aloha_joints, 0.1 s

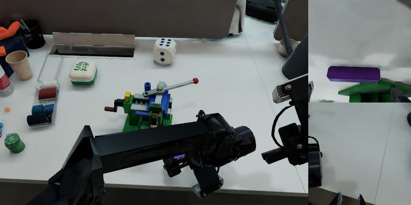R joints 21 47 64 -61 14 -9, 236 -267 267, 72 1 -70, 28 -92 28, 20. L joints -63 148 135 -75 -34 89, 316 -98 35, 47 23 -85, -47 88 -3, 86. Camera -32 -36 616, 68 5 -73, 7 -100 0
[-1.095, 2.579, 2.352, -1.306, -0.594, 1.555, 0.97, 0.361, 0.824, 1.121, -1.062, 0.249, -0.161, 0.23]

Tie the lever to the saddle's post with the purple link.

[-1.086, 2.606, 2.375, -1.320, -0.595, 1.565, 0.98, 0.361, 0.824, 1.121, -1.062, 0.249, -0.161, 0.22]
